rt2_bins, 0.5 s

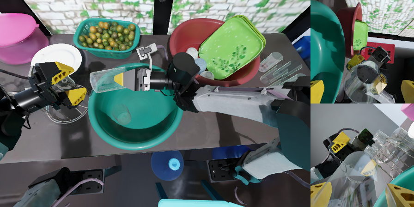R 295 104 242, 7 100 7, 59 1 -81, 59. L 290 236 240, 56 -82 -13, 14 -6 99, 84. Camera 65 29 570, 39 -7 -92, -7 -100 4

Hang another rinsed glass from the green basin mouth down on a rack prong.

0 129 132 133 145 130 133 128 130 116 130 123 127 126 25
